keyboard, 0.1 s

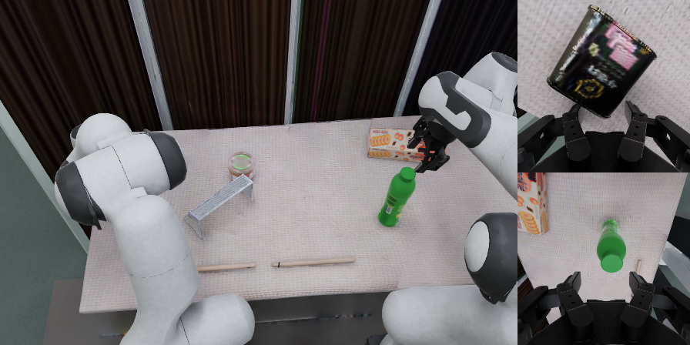R 398 935 715, -28 96 2, 8 4 -100, 66. L -422 1198 743, 1 100 -1, 57 -2 -82, 55. Camera 1229, 0 81 58, 100 0 0

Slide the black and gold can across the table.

R> r12 L> d11 r1 w9 x1
